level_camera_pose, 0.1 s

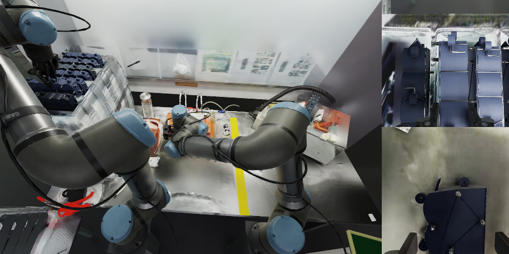R -33 909 587, 0 100 1, -2 -1 100, 88. L -538 442 581, -26 97 1, 6 0 100, 34. Camera 947, 2 77 63, 100 -3 0
R492727397500600501498499600088 L366610395474597501506500600034

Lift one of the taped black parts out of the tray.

R492731397500600500498500600088 L366614395474597501506500600000
